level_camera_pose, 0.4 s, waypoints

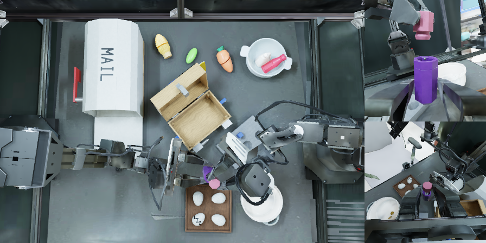R 83 643 -70, -67 53 -53, -69 -18 70, 23. L 72 728 -54, 98 -5 -18, -17 23 -96, 30. Camera 851, 1 99 11, 100 -1 0
R521661233433553447431482570023 L518682237598495482483523404030

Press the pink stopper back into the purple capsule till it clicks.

R520663233433552447431482570000 L518682237598495482483523404000
